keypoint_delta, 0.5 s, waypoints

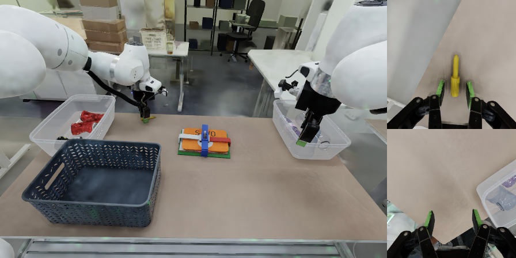R 347 353 442, 9 98 15, 49 -17 85, 70. L -213 541 766, 0 100 0, 49 0 -87, 38. Camera 555, 3 61 79, 100 -5 0

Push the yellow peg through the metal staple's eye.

R500500500502499503498501496 L500501501482500532519500467
